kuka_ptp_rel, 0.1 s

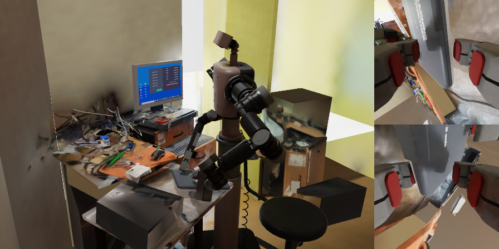R joints -126 120 -146 96 -8 -37 25, 305 177 54, 39 83 -41, -16 49 86, 69. L joints -54 -16 96 -96 -144 57 -132, 251 299 49, 15 -85 -50, 25 52 -82, 69. Camera 440 1775 919, -10 -93 -34, -99 10 0

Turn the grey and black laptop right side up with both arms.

R: PTP_REL {A1 0.30, A2 -1.98, A3 -0.88, A4 1.04, A5 -0.46, A6 0.29, A7 1.87}
R: GRIP(74.0)
L: PTP_REL {A1 1.78, A2 0.36, A3 -1.89, A4 0.77, A5 -0.90, A6 1.02, A7 0.67}
L: GRIP(73.7)
